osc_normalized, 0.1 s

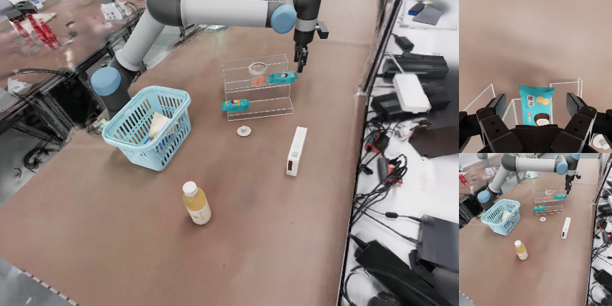R 704 376 166, -7 -3 -100, 37 -93 0, 77. Camera 875 -595 759, -33 56 -76, 91 39 -11

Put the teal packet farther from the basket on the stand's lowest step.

[-0.006, 0.000, -0.031, 0.000, -0.001, -0.025, -0.81]
